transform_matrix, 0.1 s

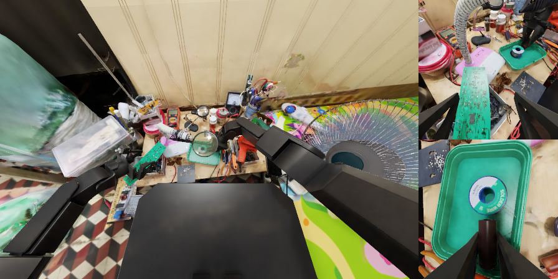R 509 3 30, -20 48 -85, 97 1 -23, 26. L 407 309 149, 66 -48 -57, -59 -81 0, 85. Base. Camera 217 23 646, 50 0 -87, 0 -100 0
right matrix: 0.104 0.973 -0.205 0.509 0.878 0.007 0.479 0.003 0.468 -0.229 -0.854 0.030; gripper: 0.026
left matrix: 0.459 -0.591 0.663 0.407 -0.340 -0.807 -0.483 0.309 0.821 -0.004 -0.571 0.149; gripper: 0.085
base: 0.000 0.000 0.000

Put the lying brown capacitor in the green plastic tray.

right matrix: 0.104 0.973 -0.205 0.509 0.878 0.007 0.479 0.003 0.467 -0.229 -0.854 0.030; gripper: 0.016
left matrix: 0.459 -0.591 0.663 0.407 -0.340 -0.806 -0.484 0.309 0.821 -0.004 -0.571 0.149; gripper: 0.086
